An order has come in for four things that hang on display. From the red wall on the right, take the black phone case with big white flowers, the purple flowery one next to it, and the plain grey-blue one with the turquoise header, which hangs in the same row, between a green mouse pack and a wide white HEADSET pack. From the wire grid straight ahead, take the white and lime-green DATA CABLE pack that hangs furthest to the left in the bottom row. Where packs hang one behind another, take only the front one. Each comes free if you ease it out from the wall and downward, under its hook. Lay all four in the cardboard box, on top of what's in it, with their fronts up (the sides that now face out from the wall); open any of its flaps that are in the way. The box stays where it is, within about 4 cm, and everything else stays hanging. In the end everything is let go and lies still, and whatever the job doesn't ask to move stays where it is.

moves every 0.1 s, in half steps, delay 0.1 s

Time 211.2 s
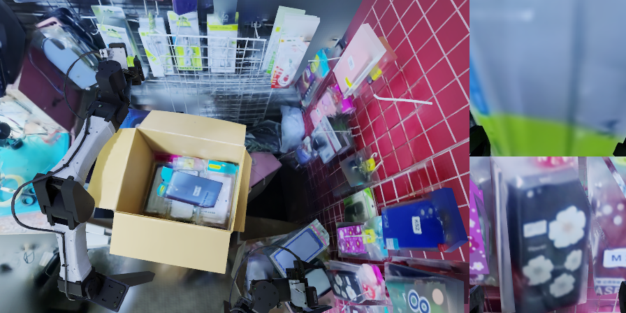C568 R563693232600501506506500400093 L408673401485524596599507514072

L508436479510500486500
L509420476512502484500
L511414476513502481500
L511420474509504483500
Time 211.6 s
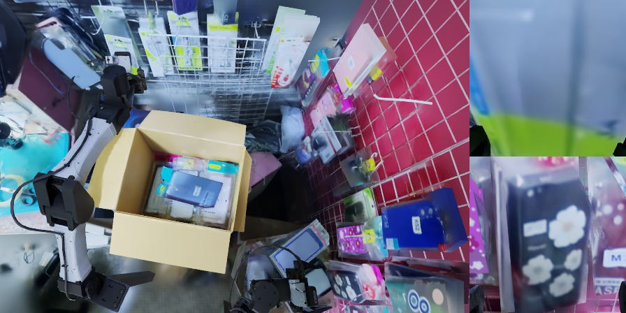C568 R563693232600501506506499400093 L409678398486534593599508512072

L513428473507504483500
L514434471500508481500
L515434466498508480500
L516426464495510478500
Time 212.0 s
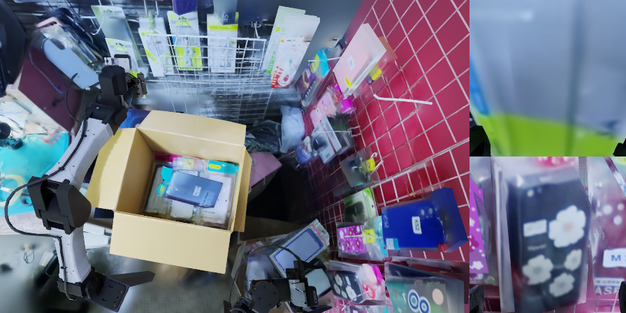C568 R563693232600501506506499400093 L411681393491545589600505508072

L514414464495512478500
L519398465499520482500
L521390464501526483500
L511394459500530487500
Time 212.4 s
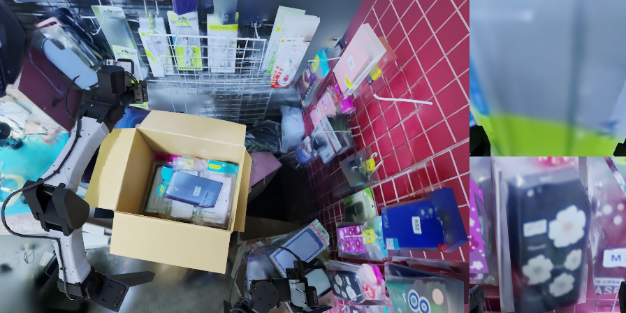C568 R563693232600501506506499400093 L414682386502559581600500497072

L501400456500532492500
L498394465507536496500
L499386475515538500500
L496386474522540504500
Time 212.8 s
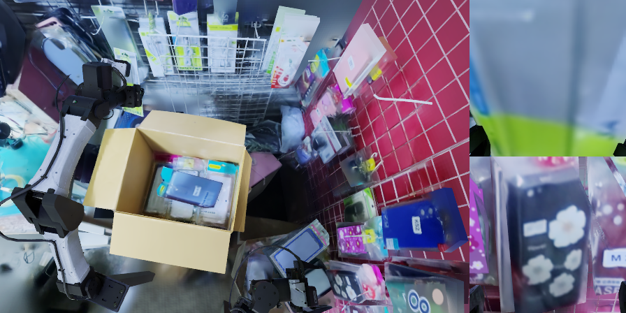C568 R563693232600501506506499400093 L413679379515568572598498482072

L494394466523542508500
L488394468531540512500
L484390476536538514500
L486392475543538516500
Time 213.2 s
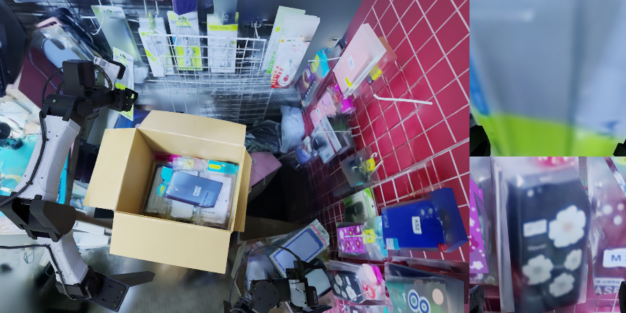C568 R563693232600501506506499400093 L410674372525568569593503463072

L487396471546540520500
L483396463549538523500
L478384469556536527500
L482368468561530527500
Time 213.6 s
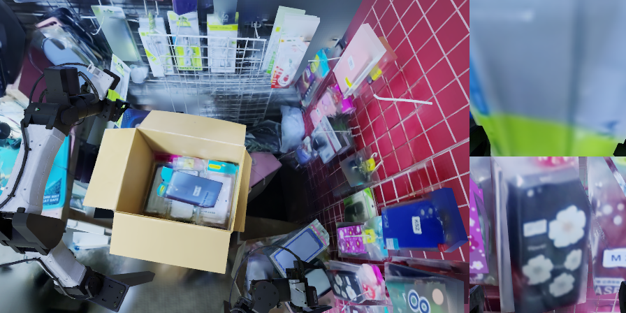C568 R563693232600501506506499400093 L407671363531567567584515447072

L489360466563528529500
R519502500 L498366459557528529500
R539504503 L501378454549530529500
R550504508 L502380464544530528500
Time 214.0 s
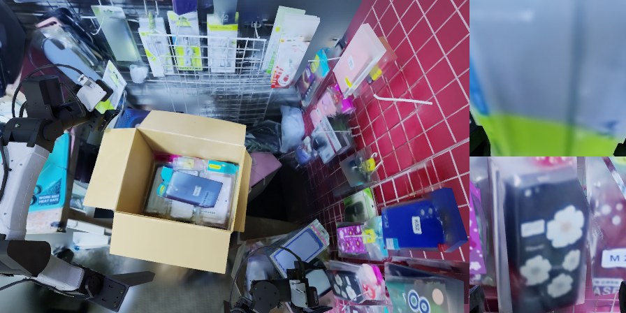C568 R565694231600502504504497400093 L405661354532561572571535439072

R547494517 L501386475538528528500
R534482523507494496500 L500400485534522521500
R527480521509494495500 L500396494534516517500
R524482518507494496500 L501404496531514512500
